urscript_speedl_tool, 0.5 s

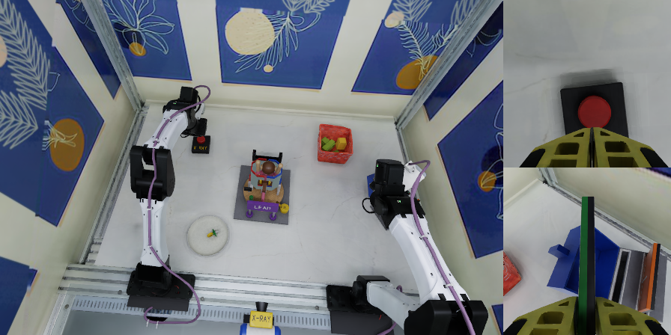R 452 745 401, 57 59 57, 62 14 -77, 10. L -191 859 685, 6 91 42, 99 0 -12, 0. Camera 946, 2 85 52, 100 -2 0

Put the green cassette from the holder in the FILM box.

speedl(in_tool([-0.033, 0.036, 0.052, -0.21, 0.01, 0.16]), a=5) # right
rq_move(255) # right
speedl(in_tool([0.000, 0.000, 0.000, 0.00, 0.00, 0.00]), a=5) # left
rq_move(255) # left
